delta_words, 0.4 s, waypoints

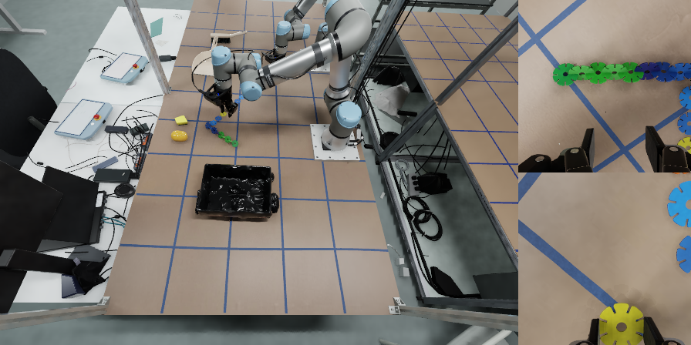R 165 977 1270, 0 100 0, -66 0 75, 38. L -126 843 799, 0 100 0, -81 0 58, 44. Camera 1018, 4 88 48, 100 -5 0

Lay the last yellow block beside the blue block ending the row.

R left 67 down 17 away 54 ccw 13 close 2 L right 0 close 1
